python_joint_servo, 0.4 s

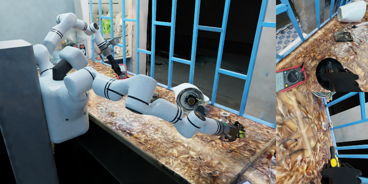R joints 12 46 -136 -58 -147 18 170, 489 -609 52, 89 -14 -44, 41 -23 88, 29. L joints 70 49 52 59 157 -62 77, 481 224 116, 33 -38 -87, -76 -65 -1, 38. Camera -335 -907 559, 60 70 -39, 76 -66 0
right.servo_j([0.213, 0.798, -2.374, -1.020, -2.558, 0.322, 2.967])
right.gripper.move(0.029)
left.servo_j([1.215, 0.850, 0.900, 1.029, 2.736, -1.078, 1.336])
left.gripper.move(0.038)

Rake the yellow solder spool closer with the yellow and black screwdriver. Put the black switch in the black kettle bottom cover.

right.servo_j([0.269, 0.712, -2.442, -1.017, -2.564, 0.349, 3.061])
right.gripper.move(0.000)
left.servo_j([1.208, 0.853, 0.907, 1.032, 2.728, -1.079, 1.340])
left.gripper.move(0.039)
